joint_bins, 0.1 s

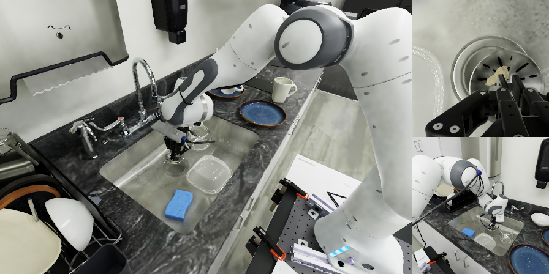R joints -8 44 7 -104 19 146 68, 641 34 -105, 2 28 -96, 100 4 3, 12. Camera 203 456 543, 42 -63 -66, -81 -59 5

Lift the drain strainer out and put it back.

125 117 128 121 128 123 126 1
